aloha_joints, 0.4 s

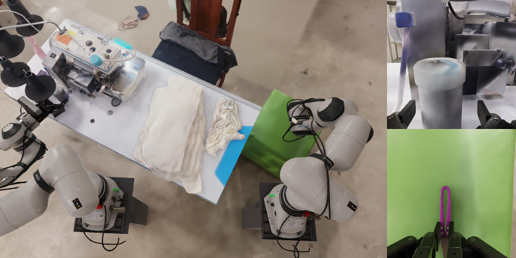R joints -35 90 14 -89 45 197 -54, 470 -652 -346, 21 -9 -97, -48 -88 -2, 15. L joints -56 -86 122 -126 -13 146 128, 467 666 41, 82 -56 -15, -56 -83 1, 89. Camera -152 -2 1289, 35 1 -94, 4 -100 0
[-0.970, -1.494, 2.134, -2.191, -0.220, 2.542, 2.233, 1.00, -0.614, 1.571, 0.253, -1.550, 0.786, 3.430, -0.946, 0.17]

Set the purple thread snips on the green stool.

[-0.992, -1.474, 2.137, -2.196, -0.265, 2.580, 2.259, 0.39, -0.582, 1.611, 0.228, -1.487, 0.794, 3.424, -0.927, 0.50]
